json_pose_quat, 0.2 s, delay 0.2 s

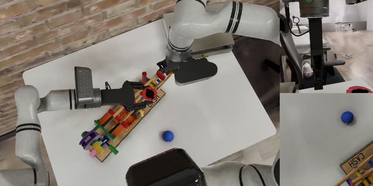R 347 -174 218, 0 0 -100, 16 99 0, 17. L 302 -73 226, -27 -93 -24, -96 28 -2, 39. Camera 116 27 990, 25 -11 -96, -39 -92 0
{"right": {"position": [0.347, -0.174, 0.218], "rotation": [0.000, -0.081, -0.997, 0.002], "gripper": 0.017}, "left": {"position": [0.302, -0.073, 0.226], "rotation": [0.490, 0.467, -0.633, 0.377], "gripper": 0.039}}

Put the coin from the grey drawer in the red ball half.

{"right": {"position": [0.333, -0.096, 0.296], "rotation": [0.000, -0.067, -0.998, 0.002], "gripper": 0.000}, "left": {"position": [0.302, -0.073, 0.227], "gripper": 0.000}}
